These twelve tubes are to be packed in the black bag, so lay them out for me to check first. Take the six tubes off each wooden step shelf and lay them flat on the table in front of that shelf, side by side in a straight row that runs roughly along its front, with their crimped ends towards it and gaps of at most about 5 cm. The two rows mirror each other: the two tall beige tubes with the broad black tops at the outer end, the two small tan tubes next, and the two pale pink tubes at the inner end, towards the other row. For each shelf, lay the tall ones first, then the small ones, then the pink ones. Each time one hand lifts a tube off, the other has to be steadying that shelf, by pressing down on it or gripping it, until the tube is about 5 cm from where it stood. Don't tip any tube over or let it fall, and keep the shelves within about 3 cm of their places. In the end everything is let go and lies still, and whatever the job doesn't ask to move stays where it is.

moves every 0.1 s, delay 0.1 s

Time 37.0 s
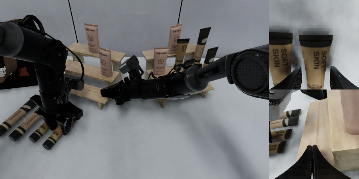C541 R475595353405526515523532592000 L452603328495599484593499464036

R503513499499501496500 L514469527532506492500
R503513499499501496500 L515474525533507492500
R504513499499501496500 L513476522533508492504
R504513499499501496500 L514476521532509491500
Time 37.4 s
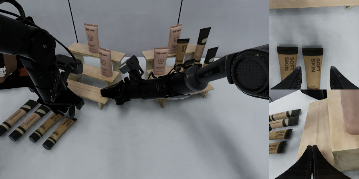C541 R475595353405526515523532592000 L457595336505598518591503459037

R503513499499501496500 L515474522532509490505
R503513499499501496500 L516472522532509489500
R503513499499501496500 L517470521532508487500
R504513500499501496500 L518469521532509486500
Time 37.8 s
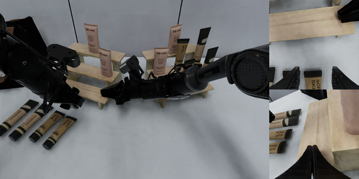C541 R475595353405526515523532592000 L461590342517588545589506455041

R504513499499501496500 L518468520531509485505
R503513499499501496500 L517467520531509485505
R503513499499501496500 L515467520530508484505
R503513499499501496500 L515466520529508482500
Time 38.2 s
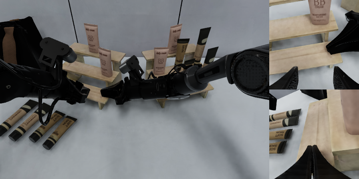C541 R475595353405526515523532592000 L467582348536565567586506449046

R504513500499501496500 L515468519528509481500
R504513500499501496500 L516469518527509481500
R503513499499501496500 L513482515521509483505
R503513499499501496500 L510494512516508485505
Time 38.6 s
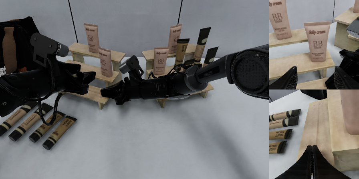C541 R475595353405526515523532592000 L472573355552533579583503444049

R503513499499501496500 L506498507510506491500
R504513499499501496500 L505495503506504495500
R504513499499501496500 L504492502504503498500
R503513499499501496500 L503492502503502499500
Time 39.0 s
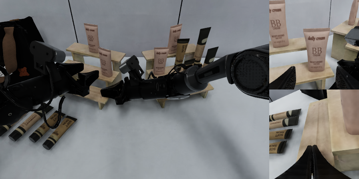C541 R475595353405526515523532592000 L473574358558521579581499441052

R503513499499501496500 L503494501503502500500
R503513499499501496500 L503494500503502500500
R504513500499501496500 L502496500
R504513500499501496500 L501497500
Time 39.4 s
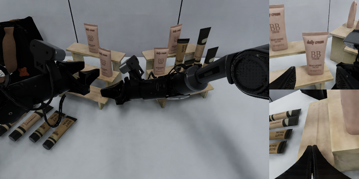C541 R475595353405526515523532592000 L474573358559519578580500440052

R503513499499501496500
R503513499499501496500
R503513499499501496500
R503513499499501496500 L510494517502496499500
R504513499499501496500 L520489533505493498500
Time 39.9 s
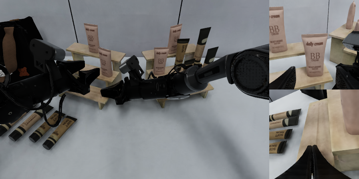C541 R475595353405526515523532592000 L474572359559518578580500440052

R504513499499501496500 L523500533502491498500
R503513499499501496500 L521514525498490499500
R503513499499501496500 L514523514494493501500
R503513499499501496500 L509523509494495502500
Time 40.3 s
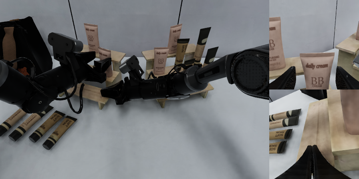C541 R475595353405526515523532592000 L481572369553514584584501446052

R504513500499501496500 L505515506495497501500
R504513499499501496500 L504509505497498501500
R503513499499501496500 L503505503
R503513499499501496500 L502503501
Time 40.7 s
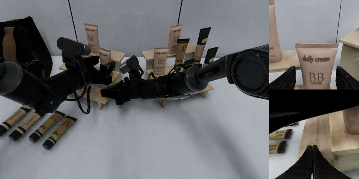C541 R475595353405526515523532592000 L483576371550517585586500449052

R503513499499501496500 L501503499
R504513499499501496500 L501503499
R504513500499501496500 L502503499
R503513499499501496500 L502503499498500500460
R503513499499501496500 L501502499499500500460
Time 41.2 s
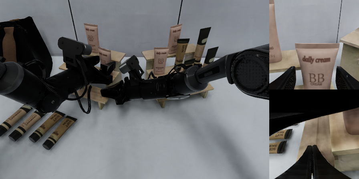C541 R475595353405526515523532592000 L483577371550518585586500449045

R503513499499501496500 L501501499499500500462
R504513500499501496500 L500501499499500500462
R504513499499501496500 L500501499499500500462
R503513499499501496500 L498490493496500502490
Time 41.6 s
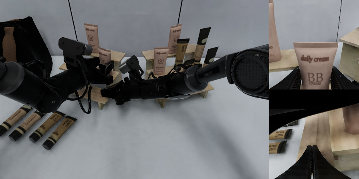C541 R475595353405526515523532592000 L483577371550518585586500449038

R503513499499501496500 L495479487494500503490
R503513499499501496500 L491486476485499507490
R504513499499501496500 L489495470479498510490
R504513499499501496500 L489504467474497511490
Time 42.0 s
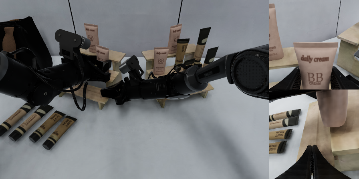C541 R475595353405526515523532592000 L481574366548531582586500449038

R503513499499501496500 L488508466473497512490
R503513499499501496500 L488509467473496511490
R503513499499501496500 L488510468473496511490
R504513499499501496500 L490511470473497511490
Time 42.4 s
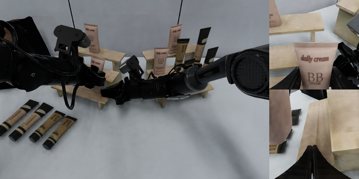C541 R475595353405526515523532592000 L477578354538562568588498453038

R504513500499501496500 L490512471474497512490
R504513499499501496500 L490515472473497512490
R503513499499501496500 L490518473473497512490
R503513499499501496500 L490521474473497512490
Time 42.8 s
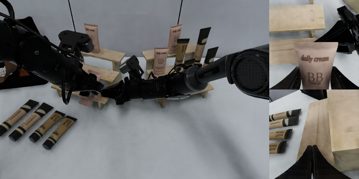C541 R475595353405526515523532592000 L474583344526585546590496456038

R503513499499501496500 L490526473472497513490
R504513499499501496500 L490528473471497513490
R504513499499501496500 L491527473471497513490
R503513499499501496500 L487530467469497514490
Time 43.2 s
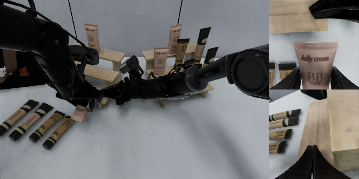C541 R475595353405526515523532592000 L470593334509599513592497460038

R503513499499501496500 L484532460467497516490
R503513499499501496500 L486534468475497512490
R504513499499501496500 L490534479484498508490
R504513499499501496500 L495526490493498504490
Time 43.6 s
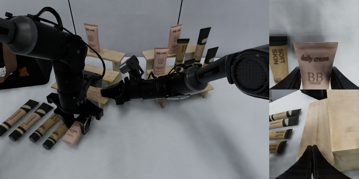C541 R475595353405526515523532592000 L466604323495598483593499462038

R504513499499501496500 L498518498
R503513499499501496500 L500509501
R503513499499501496500 L500504501
R503513499499501496500 L499502500
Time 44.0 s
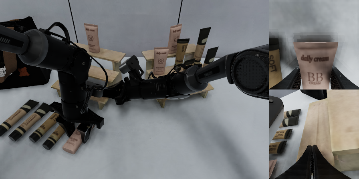C541 R475595353405526515523532592000 L466608322494598481593499463038

R504513499499501496500 L499502500
R504513500499501496500 L499502500
R504513499499501496500 L499502500
R503513499499501496500 L499502500
R503513499499501496500 L499502500
R503513499499501496500
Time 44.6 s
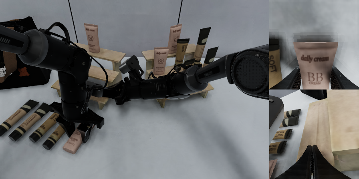C541 R475595353405526515523532592000 L466608323494598482593499464038

R503513499499501496500
R503513499499501496500 L499501499
R504513499499501496500 L499501499
R504513499499501496500
R504513499499501496500
R503513499499501496500
R503513499499501496500
R503513499499501496500 L499500499500500500514
R504513499499501496500 L499500499500500500509
R504513499499501496500 L499487499500500500507
R503513499499501496500 L500473502
R503513499499501496500 L503464516511500494500
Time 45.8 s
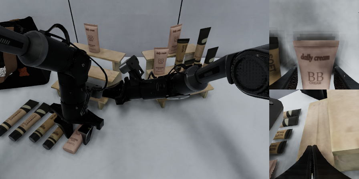C541 R475595353405526515523532592000 L465607321493598481593499464047

R504513499499501496500 L508459532522499488500
R504513500499501496500 L507462540529498484500
R503513499499501496500 L504466541531498484500
R503513499499501496500 L502468539531498485500
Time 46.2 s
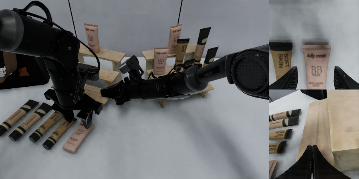C541 R475595353405526515523532592000 L467597329505600501594496465047

R503513499499501496500 L502467538531499485500
R504513499499501496500 L502465539532499486500
R504513499499501496500 L501463540533499486500
R503513499499501496500 L500461541534499487500
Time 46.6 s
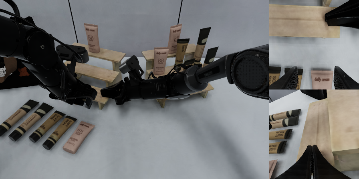C541 R475595353405526515523532592000 L468590341520592533594492466047

R503513499499501496500 L500459541534499488500
R503513499499501496500 L499458541534498489500
R504513500499501496500 L499456541534498490500
R504513499499501496500 L498456541535498491505
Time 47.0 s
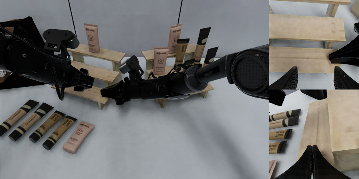C541 R475595353405526515523532592000 L468580355530570565593492465047

R504513499499501496500 L498455540535498491505
R503513499499501496500 L498454540536498492500
R503513499499501496500 L498455540536498492500
R503513499499501496500 L497468535530498495500
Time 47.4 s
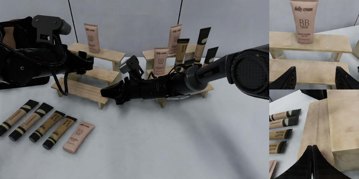C541 R475595353405526515523532592000 L468569366534543584594495465051

R503513499499501496500 L496481529524498497500
R504513499499501496500 L497487519515498499500
R504513500499501496500 L499487511509499500500
R504513499499501496500 L499486507506500500500
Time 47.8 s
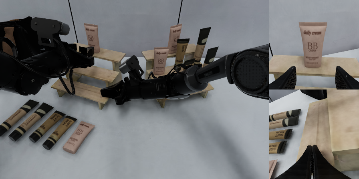C541 R475595353405526515523532592000 L467567374533523591594498466051

R503513499499501496500 L499486506505500500500
R503513499499501496500 L499487505505500500500
R503513499499501496500 L500487505504500500500
R503513499499501496500 L500489504504500500500
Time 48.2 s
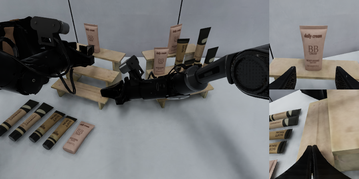C541 R475595353405526515523532592000 L467565375533521592594499467051

R504513499499501496500 L500493502
R504513500499501496500 L499496501
R503513499499501496500 L500498500
R503513499499501496500 L500498500
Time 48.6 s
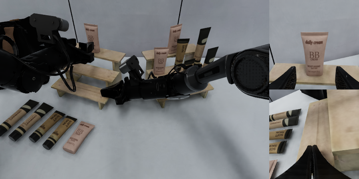C541 R475595353405526515523532592000 L467564375533519593594499467051

R503513499499501496500
R504513500499501496500
R504513499499501496500 L506490517503499499500
R503513499499501496500 L512481535506498498500
R503513499499501496500 L513495536503498499500
R503513499499501496500 L510516527497497500500
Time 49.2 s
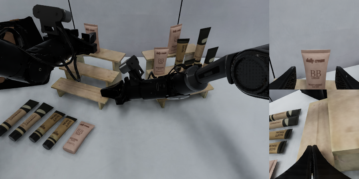C541 R475595353405526515523532592000 L469558383532512594595500468051

R504513499499501496500 L508529515493498502500
R504513500499501496500 L507531509492499502500
R503513499499501496500 L506521506494500501500
R503513499499501496500 L505513505496500500500
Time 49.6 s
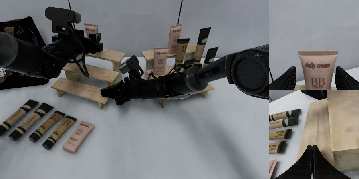C541 R475595353405526515523532592000 L470564389530516594595501470051

R503513499499501496500 L504509502
R504513499499501496500 L503507500
R504513499499501496500 L503507499
R503513499499501496500 L503507499
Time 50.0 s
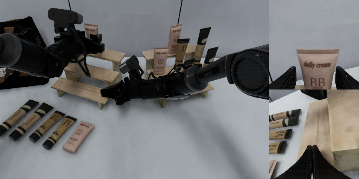C541 R475595353405526515523532592000 L471565390530517594595501470051

R503513499499501496500 L503507499
R503513499499501496500 L502506499498500500460
R504513499499501496500 L502504499499500500460
R504513499499501496500 L501502499500500500462
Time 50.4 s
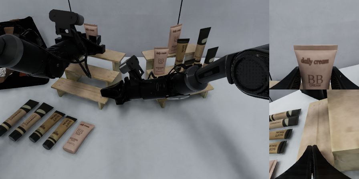C541 R475595353405526515523532592000 L471566390530518594595500470039

R504513499499501496500 L501502499500500500462
R503513499499501496500 L501502499499501500462
R503513499499501496500 L499491492496501500490
R503513499499501496500 L498481484493501500490
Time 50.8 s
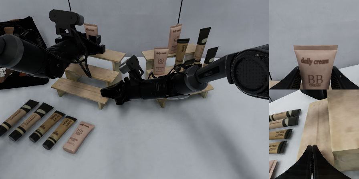C541 R475595353405526515523532592000 L471566390529519594595500470039

R504513499499501496500 L496491469482502501490
R504513500499501496500 L496500458475502501490
R504513499499501496500 L495511451470502501490
R503513499499501496500 L494518448468501502490
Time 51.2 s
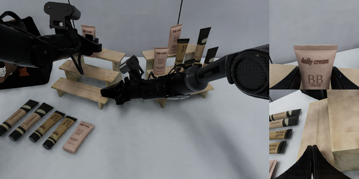C541 R475595353405526515523532592000 L470566380531539587595496468039

R503513499499501496500 L496520448468501502490
R503513499499501496500 L499519448469501503490
R502493496499500499500 L504520449469502505490
R501473493499499501500 L505521450470502507490
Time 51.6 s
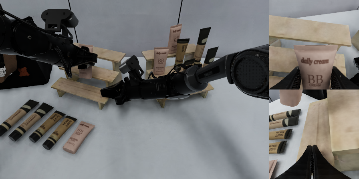C541 R476595353405526515523532592000 L470574362531569566594487470039

R511467475 L508521453471503509490
R520460459500500502500 L511521455472504509490
R538459465504505504514 L513524456472504511490
R551461478506511505508 L514529456472505512490
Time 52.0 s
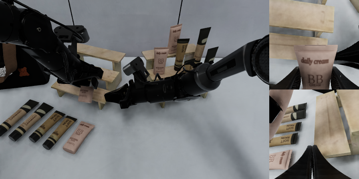C541 R482591342406532515527536589004 L474583343524591533594486470039

R562466497508517506507 L515531455472505514490
R567470510509520506500 L514531456472506516490
R568473515511522505509 L509534452472506519490
R568473516512522504507 L503536448471506521490
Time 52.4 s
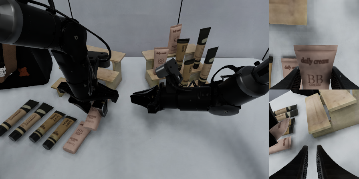C541 R502588342411530534543534584013 L480593329512599504594490467039

R568474516514523502510 L498535460479504516490
R568474516515523500507 L495533475487503511490
R569474517516524498510 L495524490495501506490
R570474517517524497507 L496516498499500503490
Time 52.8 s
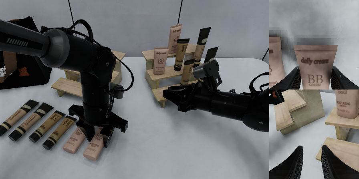C541 R528586348426529561568524570027 L480606316495598480593497463039

R570475517517524495510 L497508501
R570475516517524493507 L496503502
R564476514516522492508 L496501501
R558477513515520491505 L495501500
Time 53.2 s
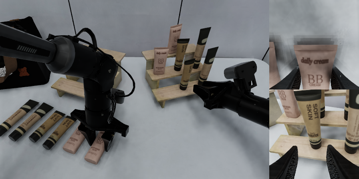C541 R549585353446527579584512553038 L481608316496598481593497464039

R536478509512512494500 L495501500
R517479505510506497500 L495501500
R505479503508501500500 L496500500
R500479502507500501500 L497500500
